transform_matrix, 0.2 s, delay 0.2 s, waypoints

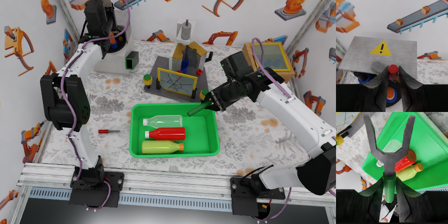R 260 -96 200, 31 28 -91, -74 -53 -42, 20. L 600 303 288, 98 8 -16, 8 -100 0, 17. Camera -131 35 850, 47 1 -88, 5 -100 1
right matrix: 0.598 -0.738 0.312 0.260 -0.800 -0.528 0.285 -0.096 -0.046 -0.420 -0.906 0.200; gripper: 0.020
left matrix: 0.157 0.080 0.984 0.600 0.009 -0.997 0.079 0.303 0.988 -0.003 -0.157 0.288; gripper: 0.017

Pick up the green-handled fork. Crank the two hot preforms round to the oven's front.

right matrix: 0.608 -0.676 0.416 0.298 -0.793 -0.492 0.360 -0.044 -0.039 -0.548 -0.835 0.230; gripper: 0.005
left matrix: 0.169 0.055 0.984 0.618 0.012 -0.999 0.053 0.302 0.986 0.002 -0.169 0.288; gripper: 0.002
